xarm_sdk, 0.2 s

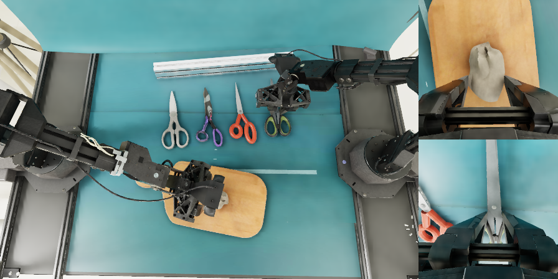R 165 -198 22, -6 5 -100, 1 -100 -6, 21. L -106 15 52, -13 -49 -86, -96 28 -2, 53. Camera -168 2 806, 29 1 -96, 2 -100 -1
right.set_servo_cartesian([165.4, -198.1, 21.5, -176.8, 3.4, 1.0])
right.set_gripper_position(254)
left.set_servo_cartesian([-106.0, 15.4, 52.4, -178.8, -30.3, -106.8])
left.set_gripper_position(652)

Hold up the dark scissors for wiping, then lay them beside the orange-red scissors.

right.set_servo_cartesian([164.1, -198.1, 12.3, -177.1, 3.2, 2.3])
right.set_gripper_position(0)
left.set_servo_cartesian([-106.2, 19.1, 49.5, -178.4, -29.7, -107.6])
left.set_gripper_position(155)
